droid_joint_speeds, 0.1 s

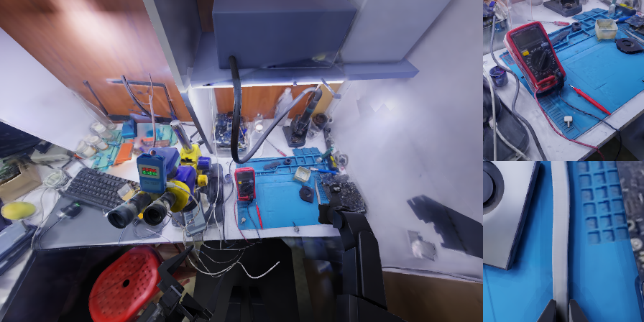R joints 16 -1 -22 -95 -2 20 54, 375 -298 18, 43 -1 -91, -4 -100 0, 7. L joints -28 -48 -77 123 5 51 11, 192 112 202, 80 -50 -32, -53 -85 0, 100. Torso joints 0. Base. Camera 219 22 654, 51 2 -86, 3 -100 0

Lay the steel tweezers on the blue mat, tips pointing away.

[0.02, 0.01, 0.01, -0.04, 0.00, -0.01, 0.25, 1.00, 0.00, 0.00, 0.00, 0.00, 0.00, 0.00, 0.00, 0.01, 0.000, 0.000, 0.000, 0.00]
